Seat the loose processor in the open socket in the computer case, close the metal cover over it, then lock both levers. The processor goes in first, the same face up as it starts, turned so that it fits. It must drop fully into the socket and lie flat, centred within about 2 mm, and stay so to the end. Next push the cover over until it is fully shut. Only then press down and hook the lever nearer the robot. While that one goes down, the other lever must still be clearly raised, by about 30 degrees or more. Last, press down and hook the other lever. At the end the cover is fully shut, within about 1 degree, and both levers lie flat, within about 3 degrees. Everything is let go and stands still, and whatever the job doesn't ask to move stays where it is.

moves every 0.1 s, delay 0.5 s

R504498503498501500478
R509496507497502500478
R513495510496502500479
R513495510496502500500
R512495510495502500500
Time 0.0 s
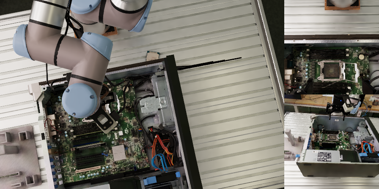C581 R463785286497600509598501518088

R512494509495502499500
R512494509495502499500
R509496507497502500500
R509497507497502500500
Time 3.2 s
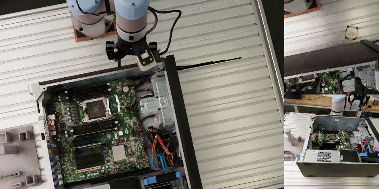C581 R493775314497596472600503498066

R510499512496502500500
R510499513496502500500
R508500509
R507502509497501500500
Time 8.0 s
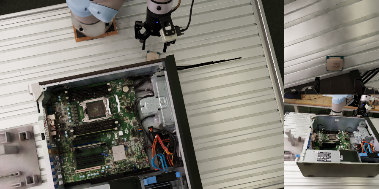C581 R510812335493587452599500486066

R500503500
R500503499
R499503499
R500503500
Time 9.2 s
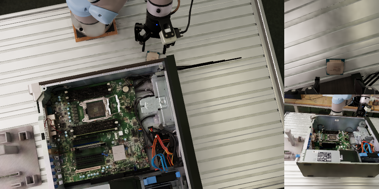C581 R510816335493587452599500486066

hold
hold
hold
R499505497
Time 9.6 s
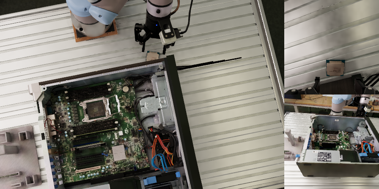C581 R510817335493587452599500486066

R499509495
R499509496
R499508497
R499508497
R498509496
R499508496
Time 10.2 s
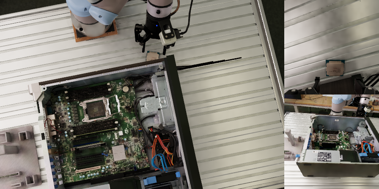C581 R510817334494587452599500486066

R499507497
R499507497
R499506497
R499504498
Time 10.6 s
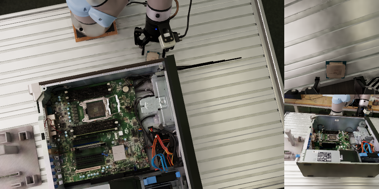C581 R510821333494587452599500486066

R500504500
R500504501
R500505501
R500504500
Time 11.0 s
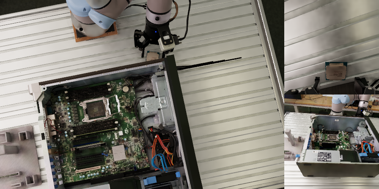C581 R509823331494587452599500486066

R500504500
R499504500
R499503500
R499503500
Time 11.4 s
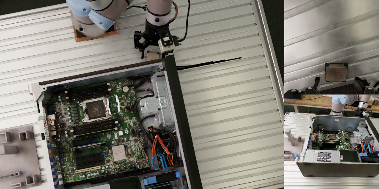C581 R509825331493587452599500486066

R500503500
R500503501
R500503501
R500503501
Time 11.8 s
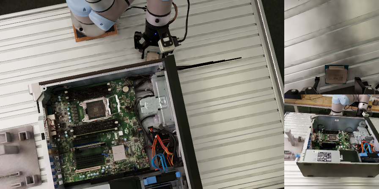C581 R509826331494587452599500486066

R500503500
R500503500
R499503500
R499503500
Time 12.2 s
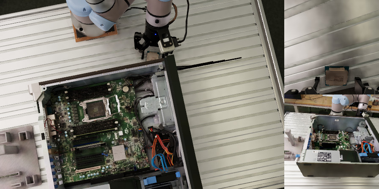C581 R509827331493587452599500486066

R499502500
hold
hold
hold
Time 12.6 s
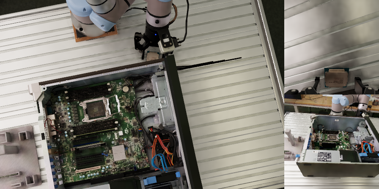C581 R510828331494587452599500486066

hold
hold
R500501500
R500501500500500500460
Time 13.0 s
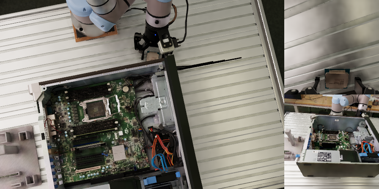C581 R509829331493587452599500486066

R500501500500500500460
R500500500500500500460
R500500500500500500460
R500500500500500500460
R500500500500500500460
R500500500500500500460
hold
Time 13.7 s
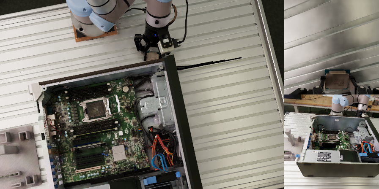C581 R509829331493587452599500486045

hold
hold
hold
R501496502
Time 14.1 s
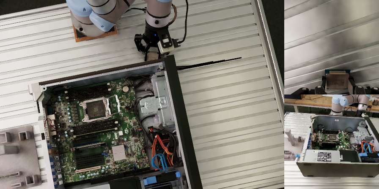C581 R509829331493587452599500486042

R501493504
R503492508
R504496510
R503498508
R503499506
R502499506
R503499508
R503499507
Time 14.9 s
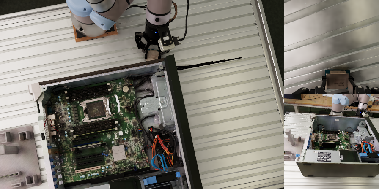C581 R510828333493588452599500486042

R503499506
R503499506
R502500506
R502499503
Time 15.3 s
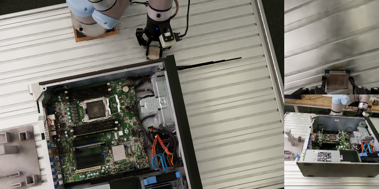C581 R510827336493588452599500486042

R501500503
R502499503
R502500504
R502500503
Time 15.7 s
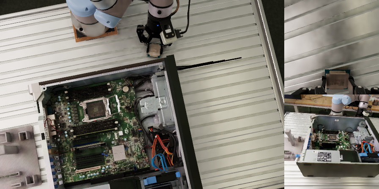C581 R511827338493588452599500486042

R501500503
R501500503
R501499502
R501499501
